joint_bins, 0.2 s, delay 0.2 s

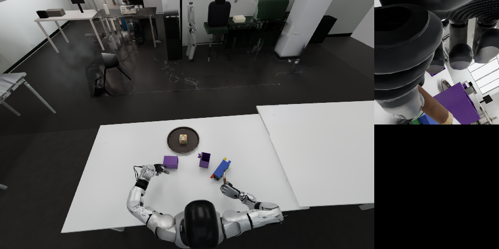R joints -43 -99 115 -20 -77 42 -50, 227 -198 81, 78 4 -63, -11 -98 -19, 14, tips -5 -86 129, -7 -113 129, 4 -79 86, 19 -84 84, 33 -87 74. L joints -59 67 -61 12 -48 51 -36, 328 169 116, -25 -82 -52, 70 22 -68, 80, tips -21 52 138, -22 149 129, -1 79 85, 14 83 83, 28 83 77. Camera -73 42 1062, 64 -2 -77, -6 -100 -2

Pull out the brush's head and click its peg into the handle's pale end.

122 129 125 145 142 114 126 0 128 128 128 128 128 128 128 128 128 128 128 128 128 128 128 115 128 118 121 148 126 125 250 128 128 128 128 128 128 128 128 128 128 128 128 128 128 128
